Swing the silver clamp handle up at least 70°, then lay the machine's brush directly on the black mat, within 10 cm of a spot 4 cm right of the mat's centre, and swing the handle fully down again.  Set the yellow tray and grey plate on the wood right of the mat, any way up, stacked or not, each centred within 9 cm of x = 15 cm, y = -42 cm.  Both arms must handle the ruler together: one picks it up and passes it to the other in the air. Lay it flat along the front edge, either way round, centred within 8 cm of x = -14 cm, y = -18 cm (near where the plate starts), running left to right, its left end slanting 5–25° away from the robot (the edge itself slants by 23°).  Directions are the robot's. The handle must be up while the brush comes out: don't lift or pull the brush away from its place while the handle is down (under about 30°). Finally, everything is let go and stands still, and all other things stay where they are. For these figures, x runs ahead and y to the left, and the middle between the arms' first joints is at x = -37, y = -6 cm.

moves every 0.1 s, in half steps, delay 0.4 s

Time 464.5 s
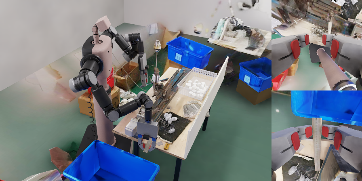C535 R521838554500600499406500533023e463749544 L521785693513598484476488404054e498732743

hold
hold
hold
hold
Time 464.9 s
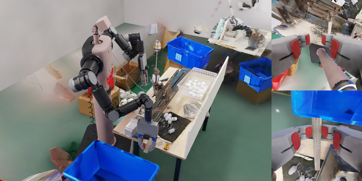C535 R521838554500600499406500534022e463749544 L521785693513598484476488404055e498732743

hold
L500500500500500500506
hold
hold
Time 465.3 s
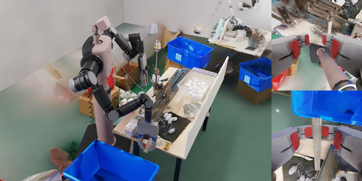C535 R521838554500600499406500534023e463749544 L521785693513598484476488404048e498732743

hold
hold
L500500500500500500506
hold
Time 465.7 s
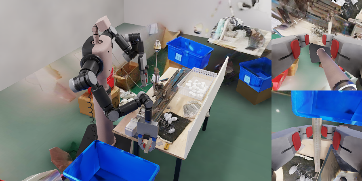C535 R521838553500600499406500534020e463749544 L521785693513598484476488404053e498732743

L500500500500500500505
hold
hold
hold
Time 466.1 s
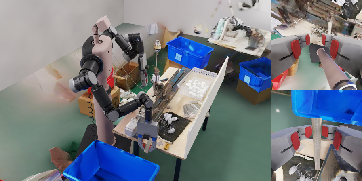C535 R521838553500600499406500534024e463749544 L521785693513598484476488404055e498732743

hold
L500500500500500500506
hold
hold
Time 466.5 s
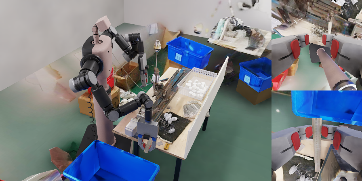C535 R521838553500600499406500534023e463749544 L521785693513598484476488404049e498732743

hold
hold
L500500500500500500506
hold
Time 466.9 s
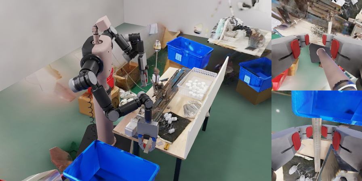C535 R521838554500600499406500534021e463749544 L521785693513598484476488404054e498732743

hold
hold
hold
L500500500500500500505
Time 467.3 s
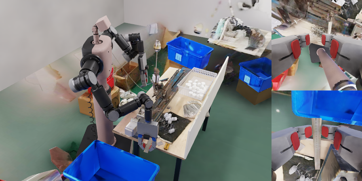C535 R521838554500600499406501534024e463749544 L521785693513598484476488404056e498732743

hold
L500500500500500500505
hold
hold
